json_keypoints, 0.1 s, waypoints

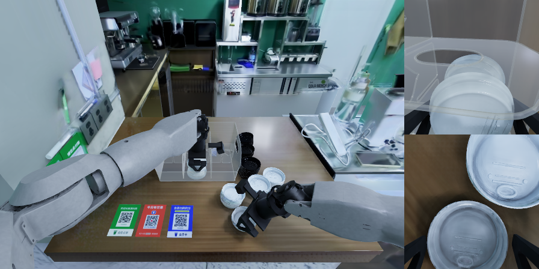R 533 -88 35, 31 40 -86, 77 -64 -3, 89. L 759 78 64, 12 1 -99, -99 -1 -12, 80. Base. Camera 155 60 635, 81 0 -58, 0 -100 0
{"right": {"points": [496.3, -135.8, 138.1, 491.5, -52.6, 36.0, 575.0, -122.6, 33.2]}, "left": {"points": [743.5, 77.0, 182.8, 709.1, 77.4, 57.5, 807.9, 78.0, 70.0]}, "base": [0.0, 0.0, 0.000]}

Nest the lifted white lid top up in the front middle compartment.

{"right": {"points": [496.0, -135.8, 138.0, 491.1, -52.3, 35.9, 575.4, -122.9, 33.3]}, "left": {"points": [743.5, 77.5, 182.8, 711.1, 77.9, 57.7, 806.2, 78.8, 69.8]}}
